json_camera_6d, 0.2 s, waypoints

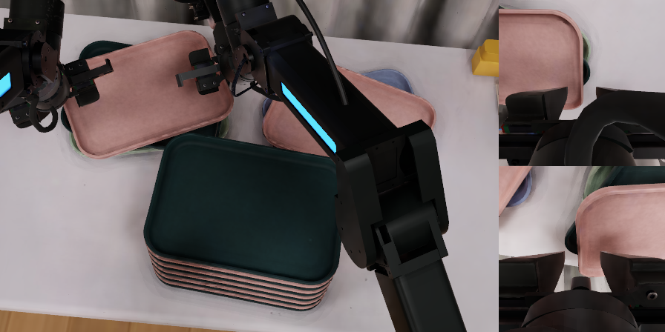R -40 -140 996, -30 -4 95, -92 28 -28, 39. L -266 -89 960, -7 10 99, -93 36 -11, 39. Camera 898, 3 -44 -90
{"right": {"position": [-0.040, -0.140, 0.996], "rotation": [0.253, 0.960, 0.116, -0.920, 0.276, -0.277], "gripper": 0.039}, "left": {"position": [-0.266, -0.089, 0.960], "rotation": [0.369, 0.927, -0.066, -0.926, 0.361, -0.106], "gripper": 0.039}}

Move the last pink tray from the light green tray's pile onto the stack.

{"right": {"position": [-0.040, -0.139, 1.002], "rotation": [0.253, 0.960, 0.117, -0.920, 0.276, -0.277], "gripper": 0.040}, "left": {"position": [-0.265, -0.087, 0.966], "rotation": [0.369, 0.927, -0.067, -0.927, 0.361, -0.104], "gripper": 0.040}}
